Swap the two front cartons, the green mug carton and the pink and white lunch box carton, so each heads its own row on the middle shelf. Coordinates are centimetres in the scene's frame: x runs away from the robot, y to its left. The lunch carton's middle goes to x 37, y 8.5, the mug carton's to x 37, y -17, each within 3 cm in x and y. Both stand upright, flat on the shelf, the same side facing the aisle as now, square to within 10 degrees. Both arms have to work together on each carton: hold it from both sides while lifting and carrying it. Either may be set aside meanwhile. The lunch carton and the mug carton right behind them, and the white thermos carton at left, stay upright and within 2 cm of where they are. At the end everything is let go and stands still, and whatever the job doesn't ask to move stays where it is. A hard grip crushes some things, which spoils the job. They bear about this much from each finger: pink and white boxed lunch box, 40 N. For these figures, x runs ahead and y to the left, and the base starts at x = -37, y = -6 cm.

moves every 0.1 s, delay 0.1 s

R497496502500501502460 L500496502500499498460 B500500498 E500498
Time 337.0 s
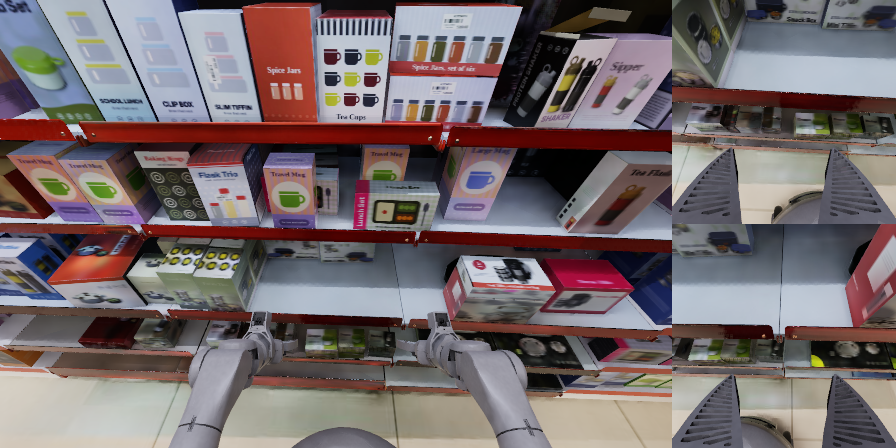C543 R567710342498585552600503497119e555607223 L455711344502586551600498499119e442607225 E500542

R493491504500502504460 L499491504501498497460
R491488506501503505460 L500488506501497496460
R490487507501503505485 L501488505501497495485
R490488506501503505493 L501489505501497495493
R490488506501502505500 L500488506501498495500
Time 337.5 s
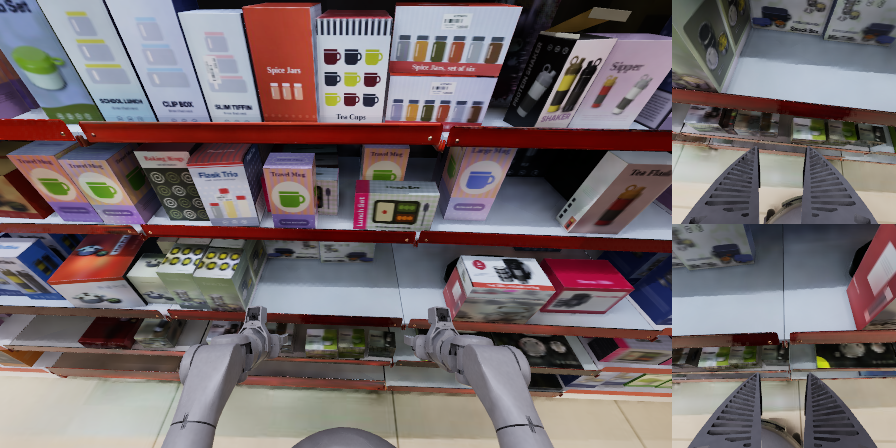C543 R564706344495585553599509494059e554606224 L455707346505585553600492503059e443607224 E500542

R493491505500502504500 L501491504500498496500
R493491505500502504500 L500490505500498497500
R491488506501502504500 L501489506501498496500
R491487507501503505500 L500488507501497496500
R491488506501503505500 L500488506501497496500
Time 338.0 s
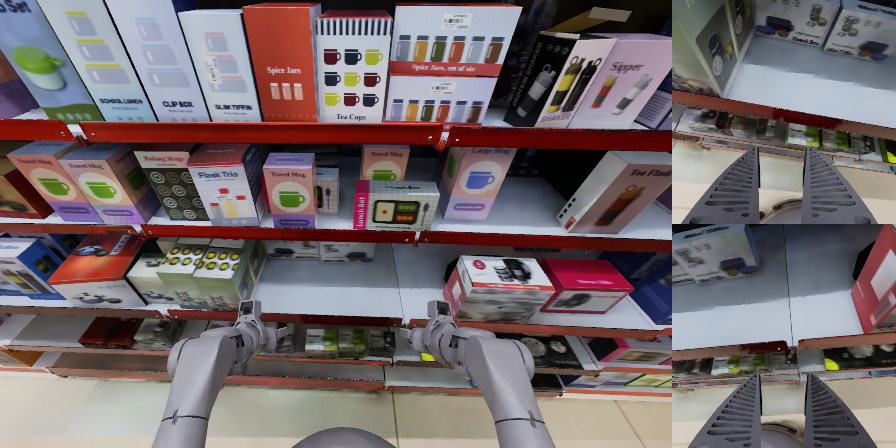C543 R560700346491584554598517490059e551606225 L454702348509584554599485507059e443607224 E500542

R490488507501503505500 L501487507501497495500
R490487506501503505500 L500487506501498495500
R491487506500503505500e500500504 L501487507501498495500
R491488506500502505500e501501504 L500487507501497495500
R495488507501502504500 L501487507501497495500
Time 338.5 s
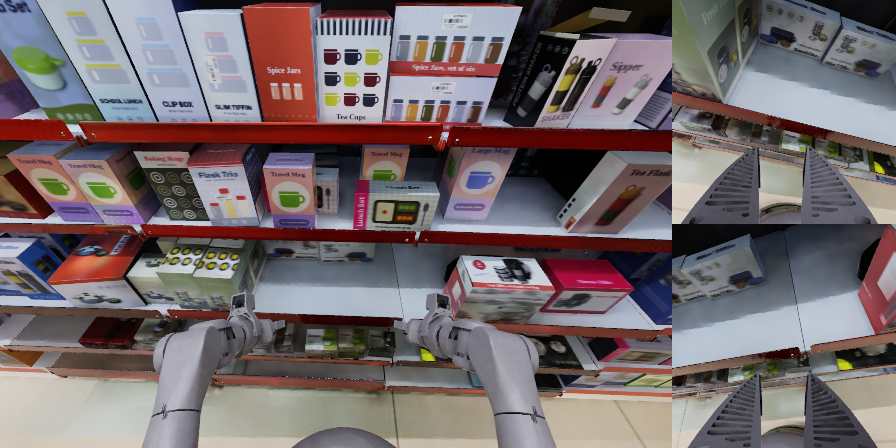C543 R555695349487582555596525486059e548605227 L453696351513582556597477512059e444607225 E500542

R493487507501503504500 L502487507501498496500
R489487507501503505500 L501487507501498496500
R490487507501503505500e499500504 L501487507501497495500
R491487506501502505500e502501503 L501487507501497495500
R494488506500502504500 L502487507501498495500e495500501
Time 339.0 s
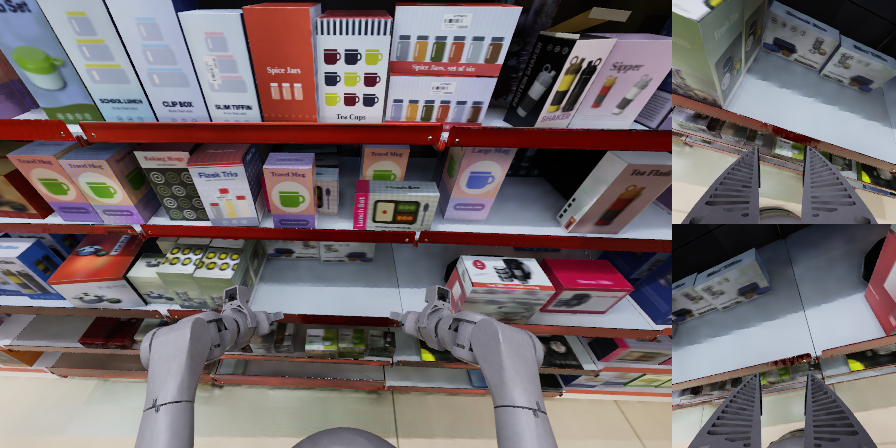C543 R551689352483580557593532482059e547605228 L453690354515580557594471516059e445607226 E500542

R494488506500503504500 L501487507501498495500e494500501
R491487507501503505500 L495488505501497497500
R490487507501503505500e501501502 L498488506501497496500
R491487506501502505500e504501502 L501487506501497496500
R495488506501502503500 L501487507501498496500
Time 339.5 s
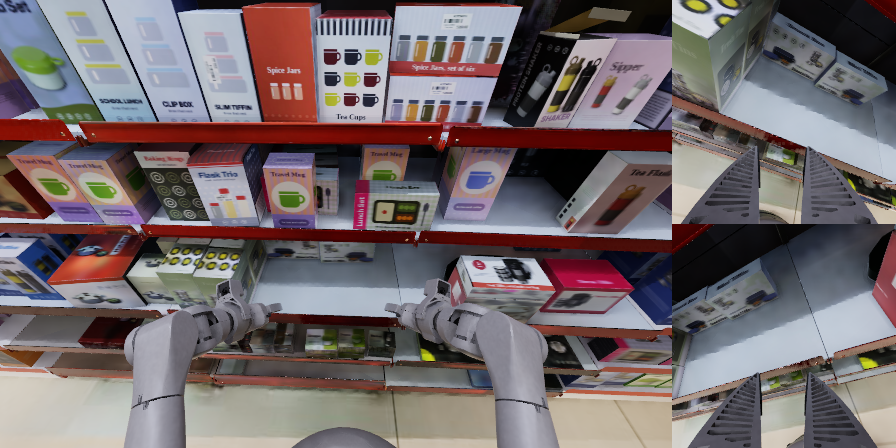C543 R547683355479578559589540478059e545605230 L453684357519578560591463520059e445608227 E500542

R493488507501503504500 L501487507501498495500e495500502
R490487507501503505500 L500487507501497495500e494500502
R491487506501502505500e504501502 L495489506501497497500
R491487506501502505500e507503501 L498488506501498496500
R496489507501503503500 L500487506501498496500
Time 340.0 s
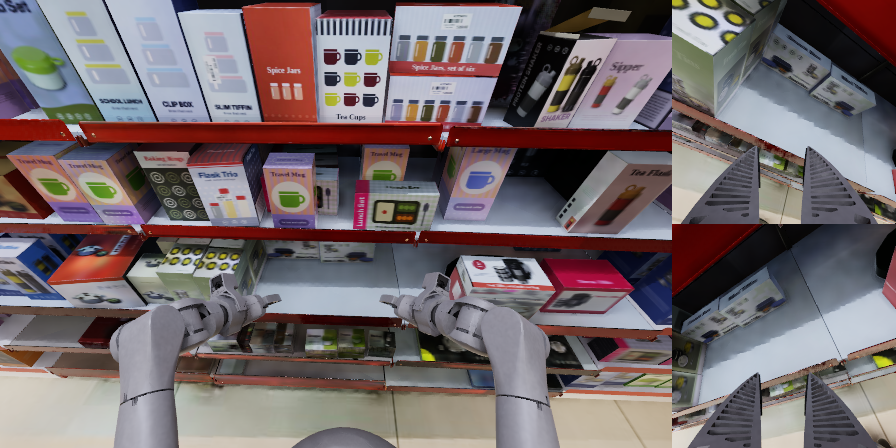C543 R543677357475576561585547475059e544604231 L452678359522575562586456523059e445608228 E500542

R493488507501503504500 L501486507501497496500
R492486508501503505500e502501503 L501487507501497495500
R491486507501502505500e505502502 L501487507501498495500e494500502
R495489507501502504500 L501486507501498495500e491499501
R493488507501503504500 L495490505501497497500
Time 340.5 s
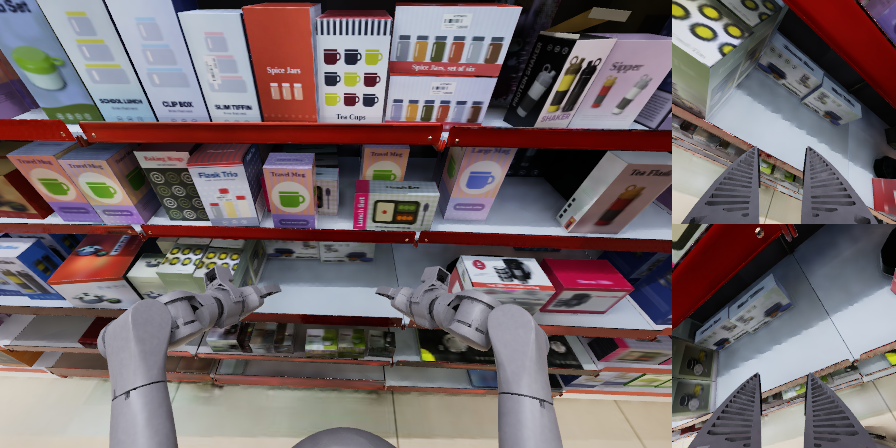C543 R539672360473573562580553473059e545605232 L453672362525572564582448526059e446608230 E500542

R492487507501503504500 L497489506501497497500
R490486507501503505500e505502501 L500488506501497496500
R491487507500503505500e510503499 L501486507501498495500e495500502
R499495504 L502491505501499497500e489499499
R497494504500501502500 L494495504500498499500
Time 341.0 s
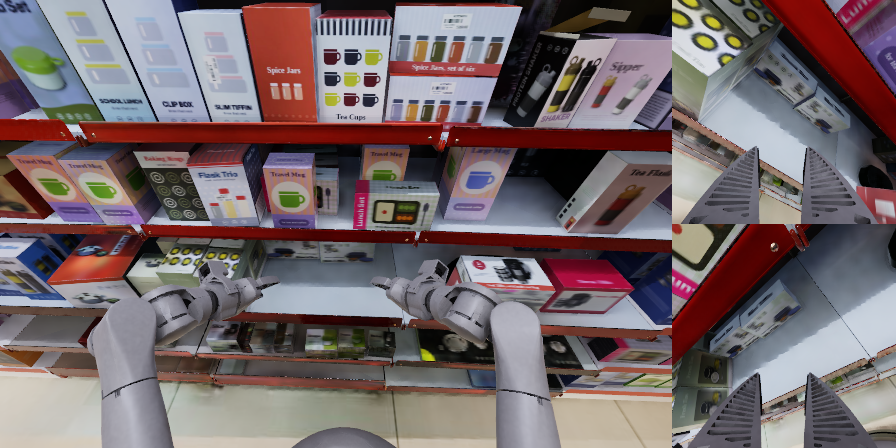C543 R535666362471571564575559469059e544604232 L453667365527569567577442528059e445608231 E500542

R492489506501502504500 L497492504500497497500
R491487506501503505500e507502497 L500488506501497495500
R492487507501503505500e511504496 L502486507502498495500e493499500
R497492505500503503500 L501487506501498496500e489499499
R494491504500503504500 L494492504500497497500
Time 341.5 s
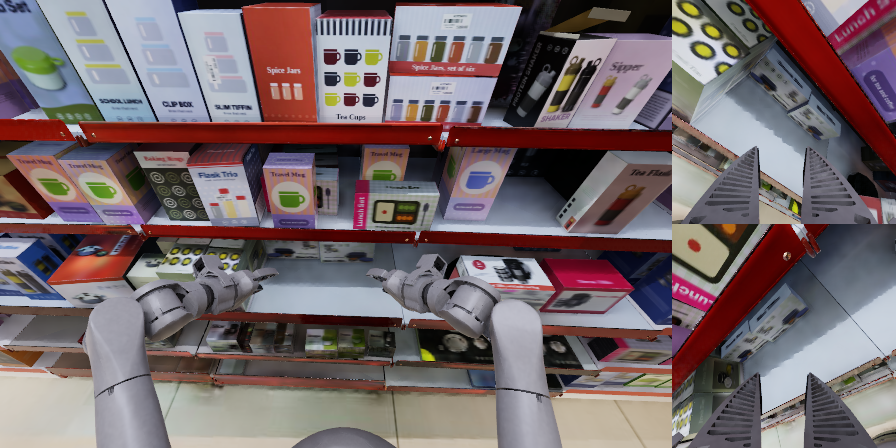C543 R532661365469568566569564467059e546605232 L452661368529566569571437531059e444608233 E500542

R490488506501502505500e504501497 L496491505501497496500
R491487507502503505500e508502497 L500488507501497496500
R498495504 L501493504500499497500e491499499
R497495502500502503500 L502491505501499497500e485498497
R493490504500502504500 L493495503500497498500
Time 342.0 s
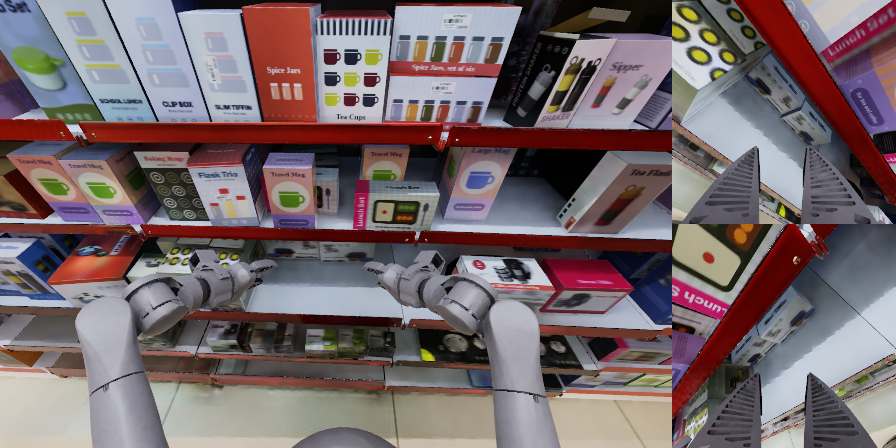C543 R528656367466565569563569466059e546605231 L452656370531564571566432533059e443608233 E500542

R492488506500503505500e503501499 L496492504500497496500
R492486508501503505500e506502499 L499489506501497495500
R495489506501503504500 L502488506501498496500e489498497
R493489506501503504500 L502488506501498496500e483497494
R490487506501502505500 L493493503500496497500
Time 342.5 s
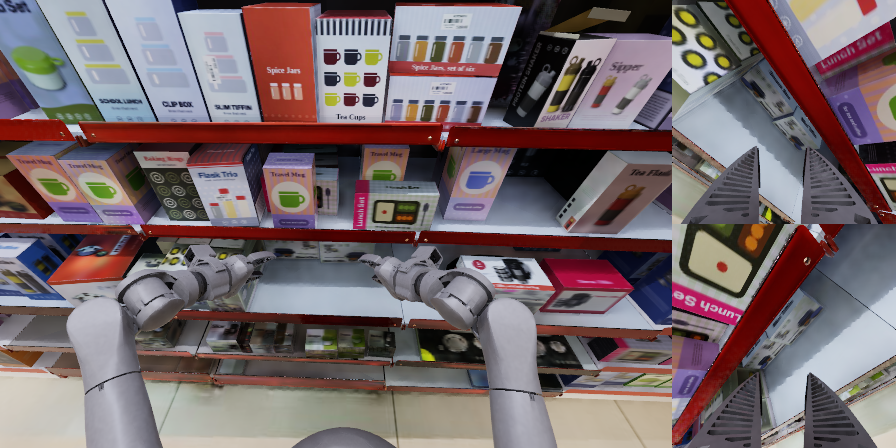C543 R525651370465561571557574464059e546605231 L452651373532560573559427534059e441607233 E500542

R490488505501502505500e502501499 L495492504500496496500
R495491504500502503500e508502498 L498494503500498497500e487497496
R497493504500502502500 L499492505501498497500e482496495
R495491505501503503500 L493495503500497498500
R491487507501503505500 L496492504500497497500
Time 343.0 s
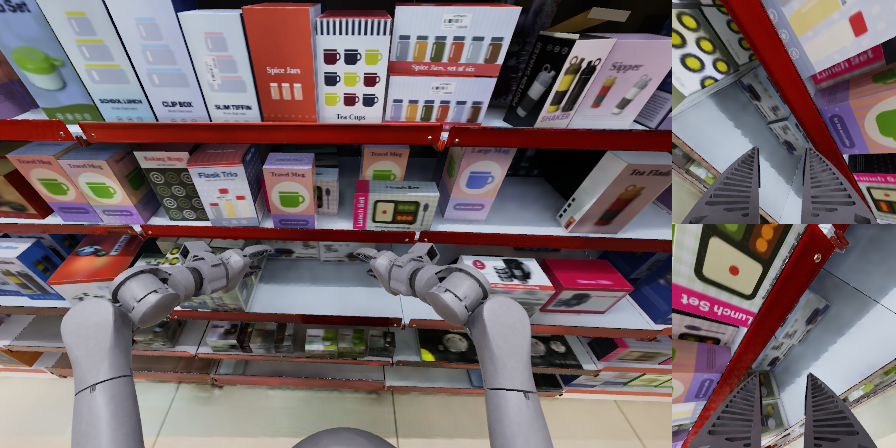C543 R521646372464558573550578463059e546605231 L451646375532558575553423536059e436606232 E500542

R491487506501503505500e502501499 L498489505501497496500
R491487506501503505500e505502499 L499487507501497495500e492498499
R494489506501503504500 L499487507501497495500e490498498
R493489505500502505500 L495491505500497497500
R491488505500502505500 L497491504501497496500
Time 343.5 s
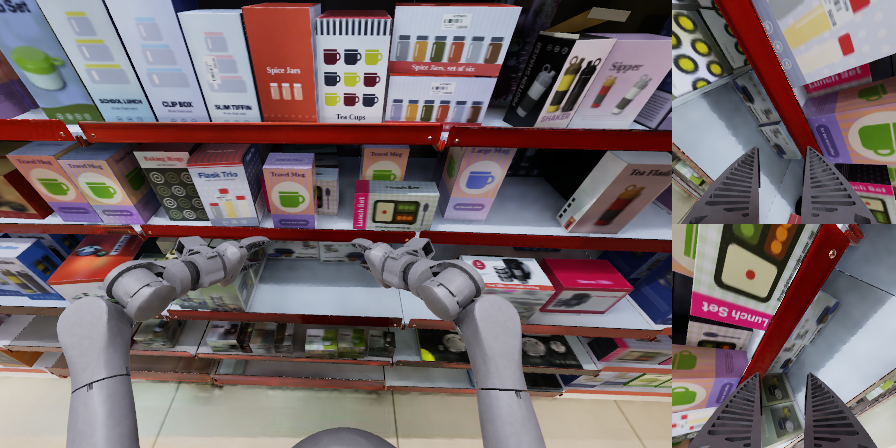C543 R516641374462554575542582461059e546605230 L450641377533555577546419538059e434606232 E500542

R492487507501503505500e502501500 L498488506501497496500
R491486507501503505500e504501499 L499487507501497496500
R493488507501503504500 L498486508501497496500
R492487507501503504500 L498486507502497495500e497499500
R491486507501503505500 L498486507502496495500e495499499
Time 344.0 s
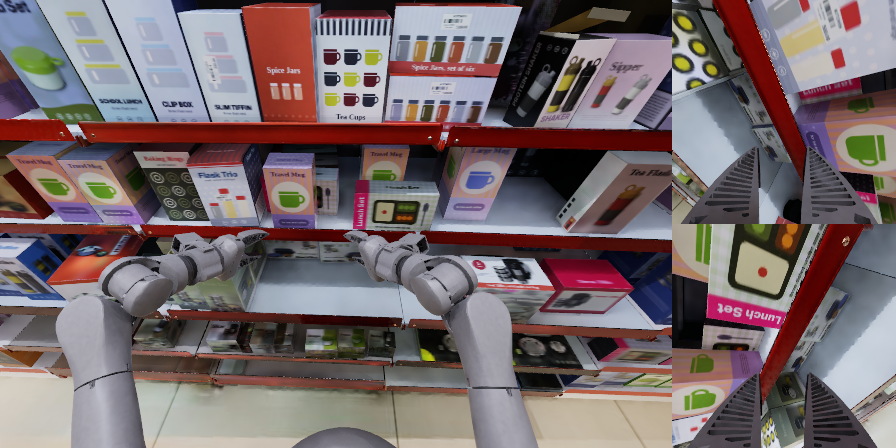C543 R513636377461551577534585461059e545605230 L450636379533551579539416538059e436606233 E500542

R493486507501503505500e504501500 L497489505501497496500
R492486507501503505500e507502500 L498489505500497496500
R494488507501503504500 L498489506501497496500
R493488506501503504500 L498486507501497495500
R491486507501502505500 L498486507501497495500e495499500
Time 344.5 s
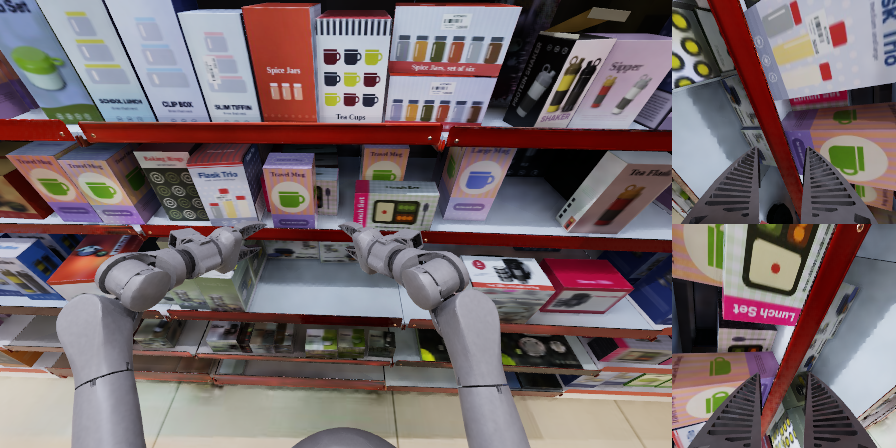C543 R508630380461547579526588460059e544604230 L450631382533548582530413539059e435606233 E500542

R492487507501503504500e503501502 L498486507501497496500e493498499
R491487507501503505500e505502502 L497489505501497496500
R494488507501503505500 L498490505501497496500
R493488506501502505500 L499489506501497496500
R490487506501502505500 L499486506501497495500e494499499
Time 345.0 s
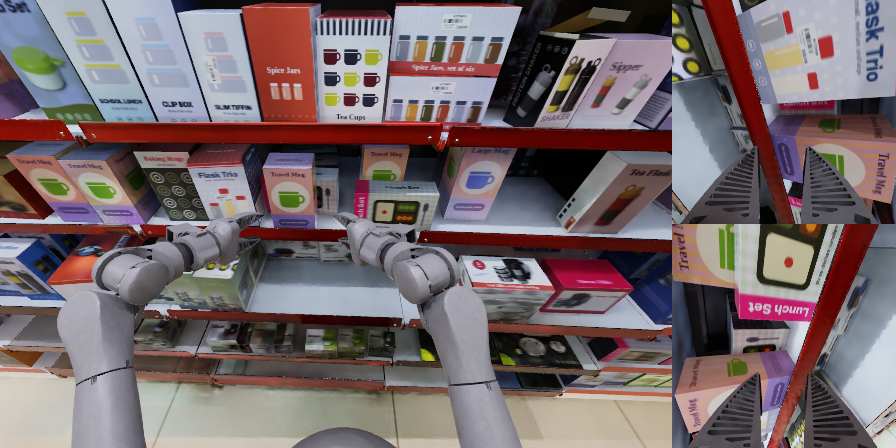C543 R505624382461543582517590461059e543604231 L449625385532544584522410538059e435606234 E500542

R490487506501503505500e502501503 L498486506501497495500e491498498
R491487507501503505500e504502503 L496489505501497496500
R494489507500503504500 L498489505501497496500
R492489506500503504500 L499488506501497496500
R491488506501503505500e500500504 L499487507501497496500e493498500
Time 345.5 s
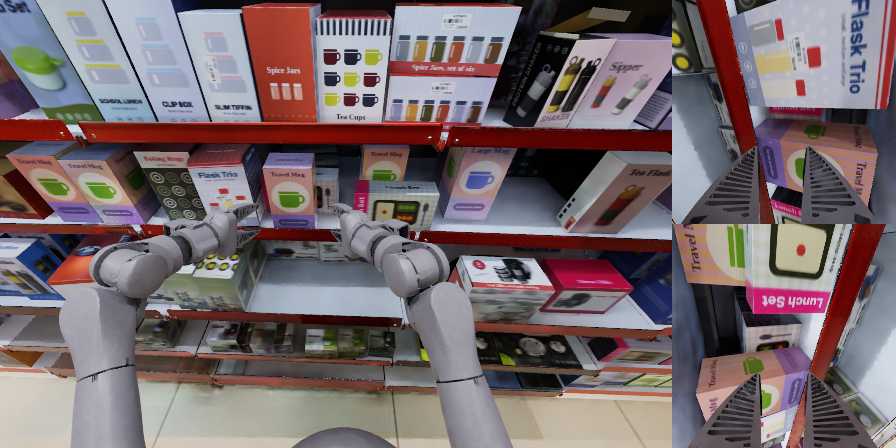C543 R500618385462539584508592461059e542604232 L449619387531540586513408538059e434606234 E500542

R492488507501503505500e504502504 L500486507501497495500e490497499
R494489507501502504500 L496489505501497496500
R493488507501502504500 L497489505501497496500
R491488506500503505500 L499487505501497495500
R494492504500502503500 L500491504501498497500e495499500
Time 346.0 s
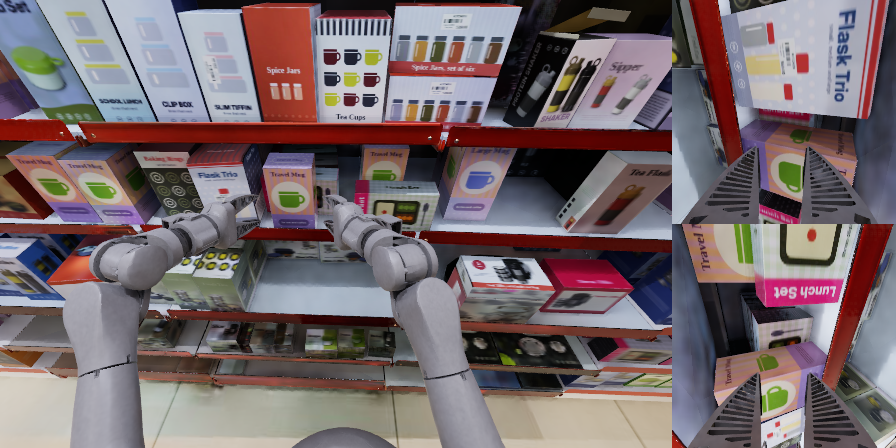C543 R495612388462535586498592462059e541604233 L448613390530536588503407537059e432605235 E500542

R498497502e506502503 L500496502e492498498
Re508503503 L498500500
R501500502
hold
hold
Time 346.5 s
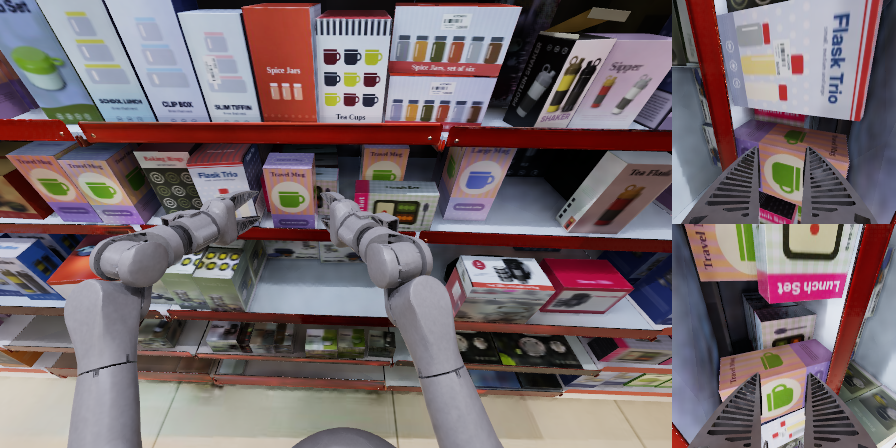C543 R495611388463534586497593462059e542604234 L448612391529535589502407536059e431605235 E500542

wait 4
R499500504 L500500503
R497499509 L501499507
R496498513 L501499512
R497497515e508502517 L500499514e488496510
R498497516e510502518 L499498515e486495510
R499498516 L497499514
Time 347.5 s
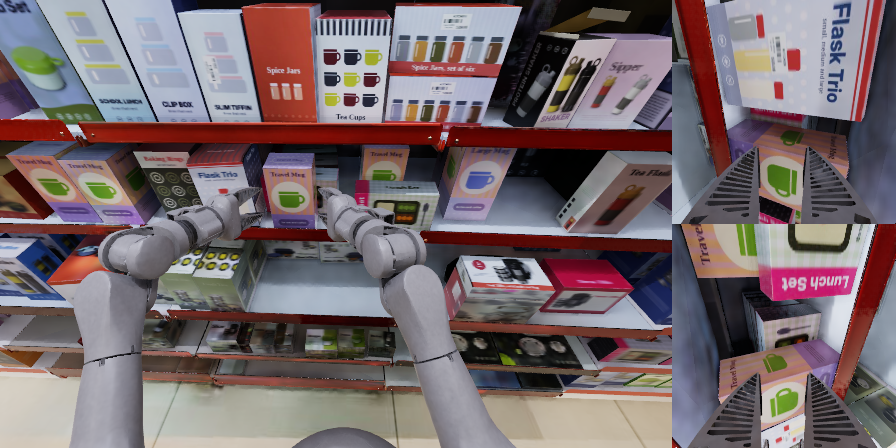C543 R493611393463534586497592462059e542603239 L449611395530535589502407536059e429604238 E500542

R498499510 L498498510
R498499510 L499499511
R499499513 L499500514e490495510
R500498516e507500516 L500500516e488494513
R499498515e508500516 L497499516
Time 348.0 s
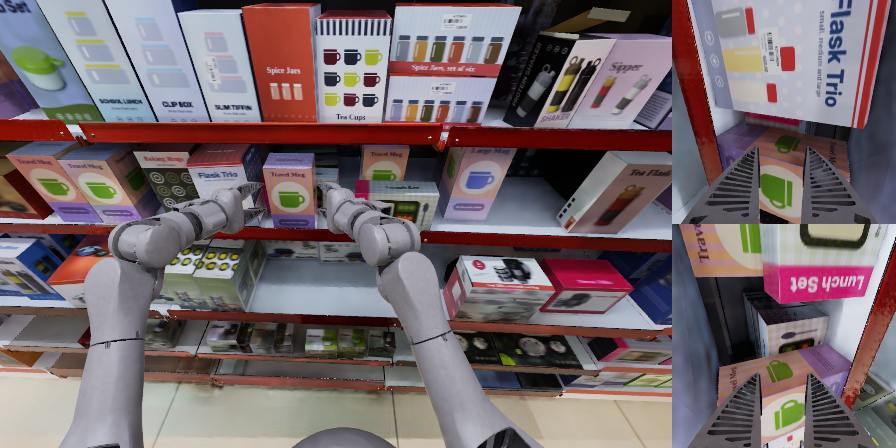C543 R493611399463534586497592462059e543603245 L450611401530535589502407536059e426603243 E500542

R501499516 L499499516
R500500516 L499498517
R500499516 L499499517
R499498515 L499499517
R499498510 L499499512e492494509
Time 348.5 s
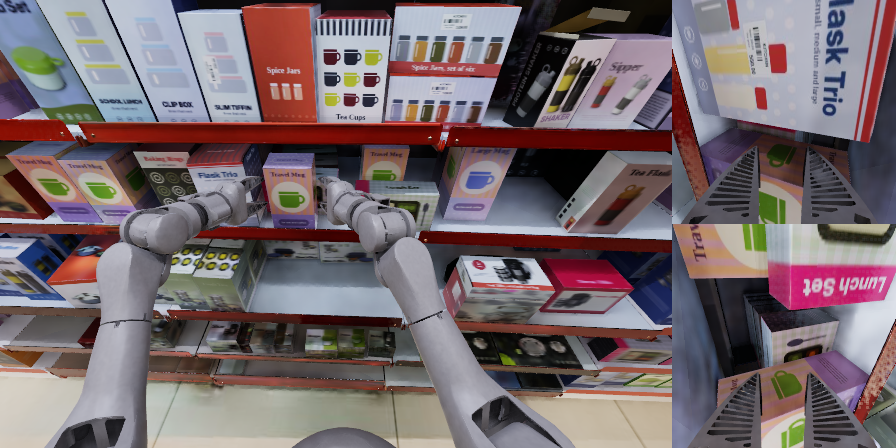C543 R493611408463534586497592462059e544602253 L450611409530535589502407536059e424601249 E500542

R492499504 L504499506e494496504
R486499501 L507500502
R484499500e500499503 L512499500
R489499500e503500503 L511500499
R491493499 L511494498
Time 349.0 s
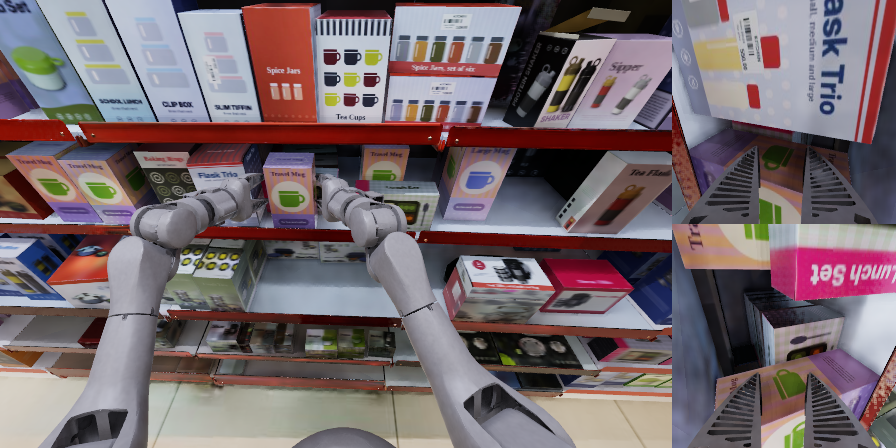C543 R490611410465534587497593462059e544601255 L452611410528535589502407536059e423600251 E500542

R491487497 L510489499
R490481497501497501500 L510484499
R490479497501497501500 L509481500e492495504
R490479497 L509481500e489494505
R490479497 L508482500
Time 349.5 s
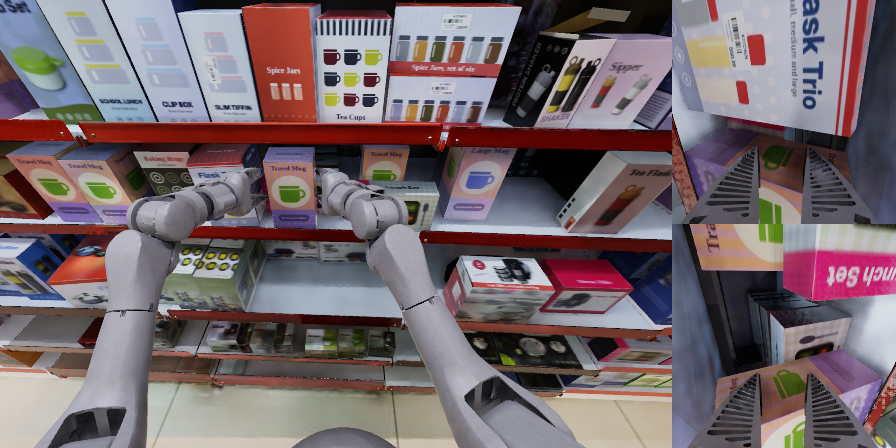C543 R490606410464535587497592462059e544601257 L452606410527536589502407537059e423599252 E500542

R490479497 L509481500
R490479498 L510481500
R491484498e505500506 L510485499e490494504
R491490498e506501504 L510491499e490494501
R490495497 L509497499
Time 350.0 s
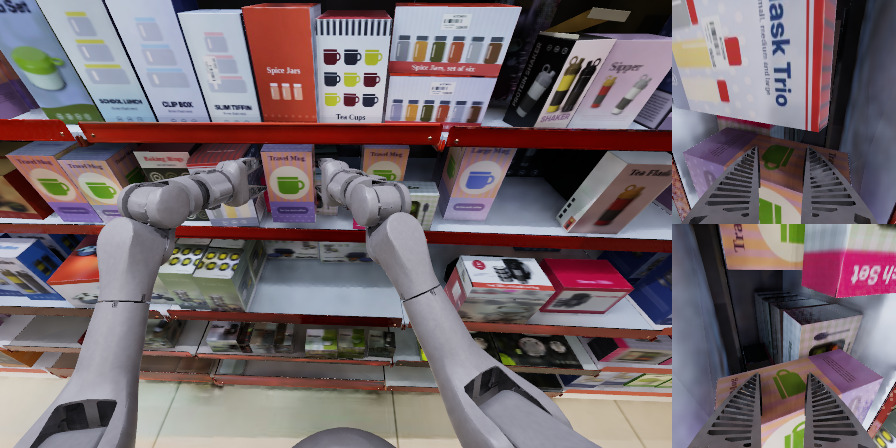C543 R490600410464535587497592462059e544600259 L452599410527536589502407537059e420597254 E500542

R490496496 L509499499
R490497496 L509499499
R490497496 L509499499
R490497496 L509499499
R490497496 L509499499
R490497496 L510499499
R490497496 L510499499
R490497496 L509499499
R490497496 L509499499
R490497496 L509499499
R490497496 L509499499
R491497490 L510499493
R492497484 L511499487
R492498480501499501500 L511500484
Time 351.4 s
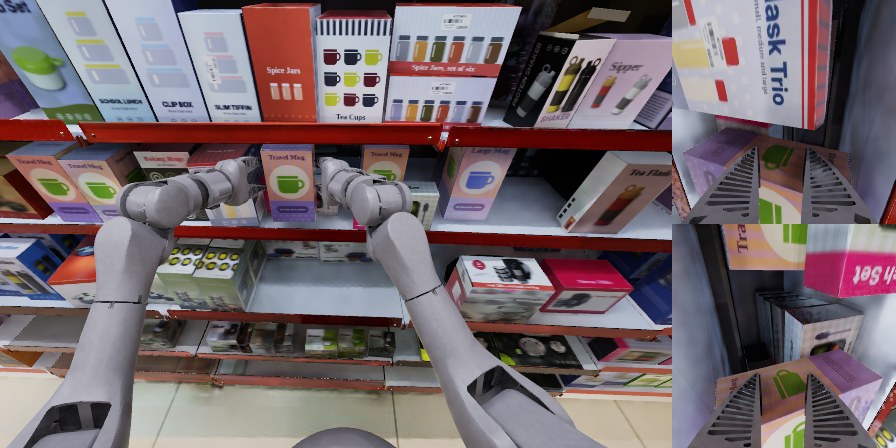C543 R490599408464534587497592462059e545601258 L452598408527535590502407536059e418597252 E500542

R492499480 L512501483e490498486
R492499480 L511501483e487496485
R492499480 L511501483
R493499480 L512501483500503499500
R493499480 L512501483500503499500
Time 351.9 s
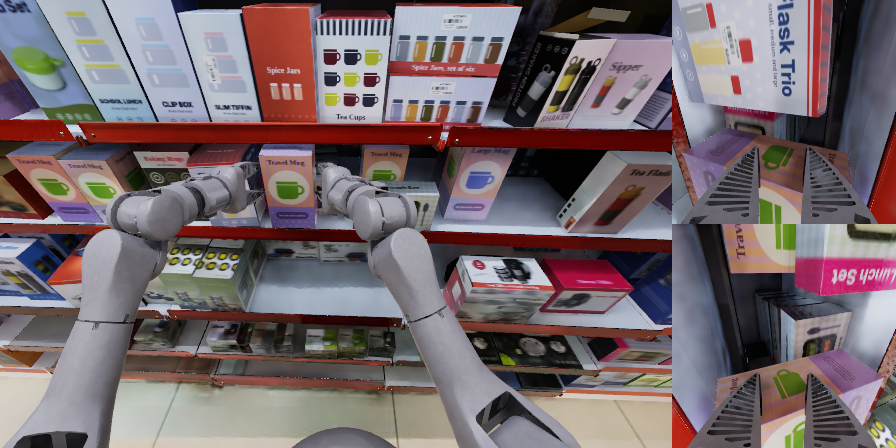C543 R491598400465534587496593463059e546603251 L453598401527535590502407536059e414596246 E500542

R492500485 L512501487e489495489
R493500485 L512501487e487493489
R492499482501499500500 L511500484
R493499480 L512501482500503500500
R493499480 L512501482500503499500
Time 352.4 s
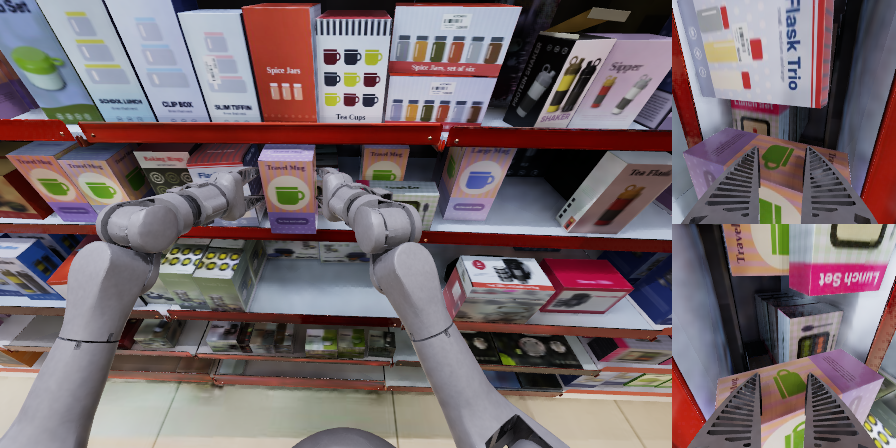C543 R492598394465533588496593463059e547604246 L454598395528535589502407536059e411595240 E500542

R493499480 L512501483500503499500e490494485
R493499480 L512501483501503499500e488492485
R493500480 L512501482500503500500
R493500480 L512501482500503500500
R493499485 L512501487
